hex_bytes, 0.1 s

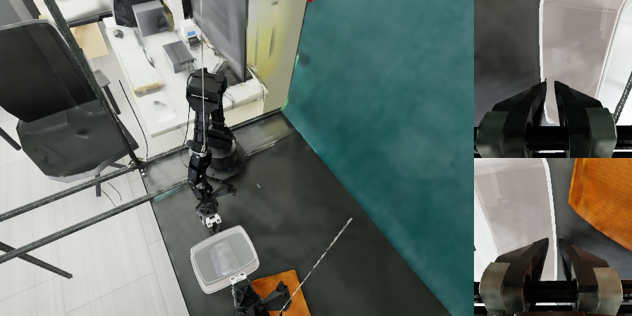R 2 931 168, -28 69 67, 27 72 -64, 8. L -76 921 329, 30 68 -67, 30 -73 -61, 7. Camera 951, 0 82 58, 100 0 0

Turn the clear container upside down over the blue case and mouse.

80178A73387B7FA8084DC7EE8967437F37F57FD4BC
